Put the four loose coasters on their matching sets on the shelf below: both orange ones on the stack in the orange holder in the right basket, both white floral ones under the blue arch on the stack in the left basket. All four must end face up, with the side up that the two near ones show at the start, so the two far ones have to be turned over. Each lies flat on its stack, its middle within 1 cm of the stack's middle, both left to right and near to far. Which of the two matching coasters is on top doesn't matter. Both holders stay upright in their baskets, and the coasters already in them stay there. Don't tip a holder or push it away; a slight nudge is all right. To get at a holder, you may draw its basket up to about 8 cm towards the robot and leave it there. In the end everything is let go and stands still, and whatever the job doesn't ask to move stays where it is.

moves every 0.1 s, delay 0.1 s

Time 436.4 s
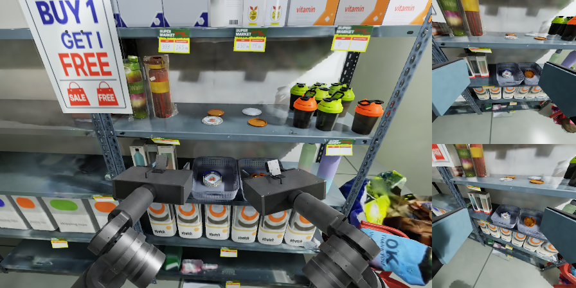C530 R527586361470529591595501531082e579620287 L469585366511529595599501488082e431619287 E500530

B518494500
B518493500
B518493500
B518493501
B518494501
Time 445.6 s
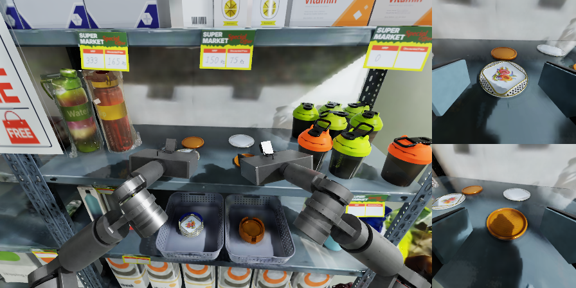C530 R529585379469535589595501533082e592607303 L473586386514533593599500485082e422608302 E500530

R500500502 L500500503
R500499502 L500500503
R500499502 L500500502
R500500503 L501500502
R500500503 L501500503499501501500
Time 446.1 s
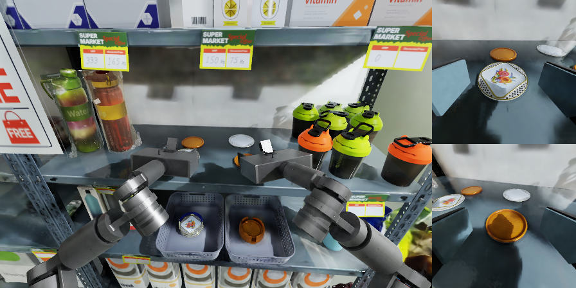C530 R529585381469535589594501533082e592606303 L474586387515533593599501484082e421607303 E500530

R500499502 L500500503
R500499502 L500499503
R500500502499500499500
hold
hold
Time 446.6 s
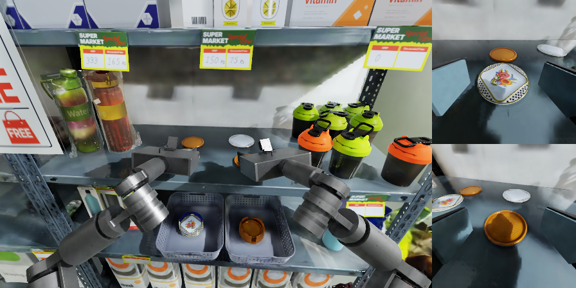C530 R529585382469535588594501533082e592606304 L474586389515534593599501484082e421606303 E500530

hold
hold
R498502504500500500460 L501503506500500500460
R497505508500500500460 L501505511500500500460
R497506510500500500475 L501506512500499500466
